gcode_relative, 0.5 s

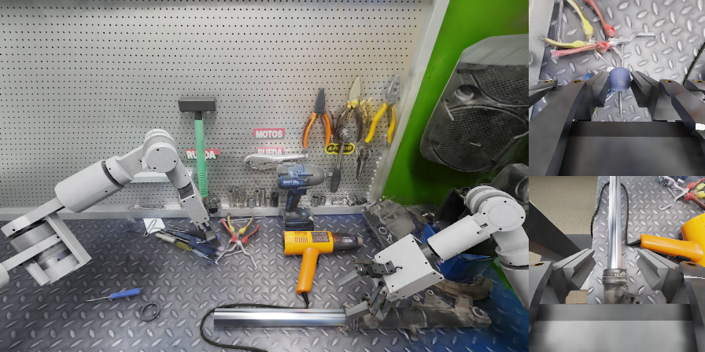R 428 -197 111, 1 62 -78, 100 -1 1, 60. L 635 151 93, 6 -24 -97, -93 -37 3, 31. Base. Camera 103 -1 681, 83 0 -56, -1 -100 0

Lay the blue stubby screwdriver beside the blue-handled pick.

T1 G91 G1 X0.0 Y0.0 Z0.0 A0.0 B0.0 C0.0 S60.0
T2 G91 G1 X-35.7 Y16.6 Z19.2 A-7.3 B-3.1 C-0.2 S20.0
M100 (base) 0.0 0.0 0.3
